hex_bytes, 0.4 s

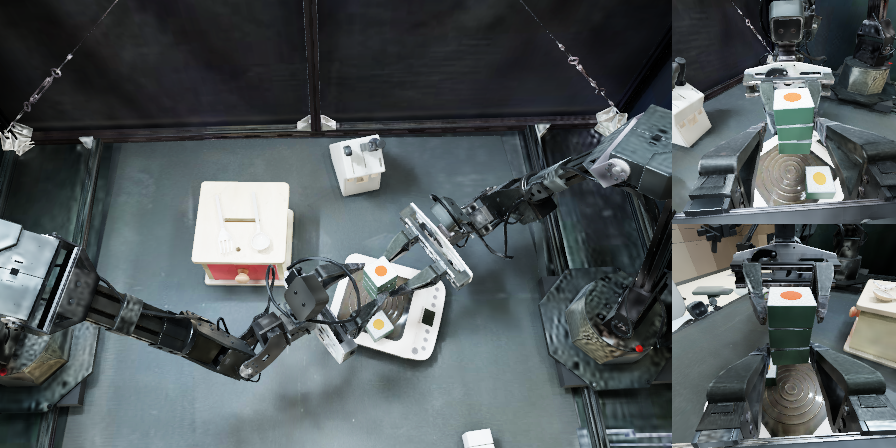R 80 852 328, -82 12 -56, -56 1 83, 37. L 54 826 315, 83 11 55, 55 -6 -83, 48. Camera 972, 0 89 45, 100 0 0

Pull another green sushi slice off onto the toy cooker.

800800800800800800FFF80380B8018037F97FC514
